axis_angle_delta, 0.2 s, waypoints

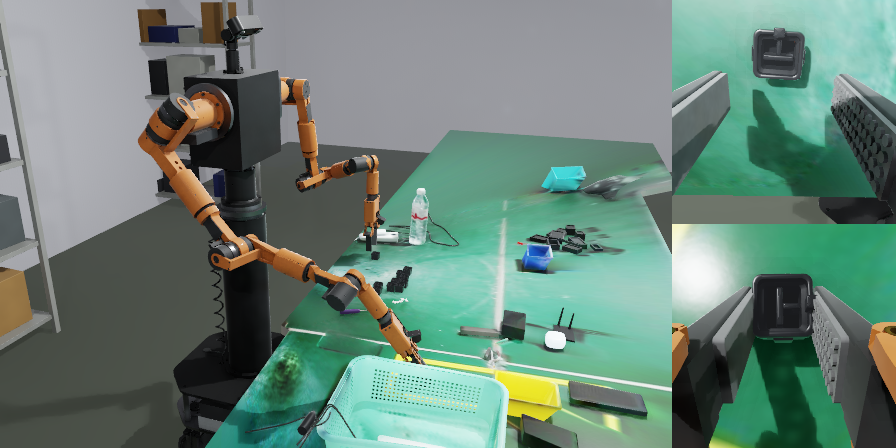R 708 -363 19, 54 19 -82, 34 -94 1, 27. L 351 349 52, 0 0 -100, -1 -100 0, 54. Camera 935 -1682 909, -32 88 -34, 94 34 0

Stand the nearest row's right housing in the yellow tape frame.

right position: 0.0 0.0 0.0; rotation: 0.60 0.21 0.77 0.5; gripper: 4.1
left position: -0.1 0.3 0.0; rotation: -0.50 0.65 -0.58 0.6; gripper: 5.6
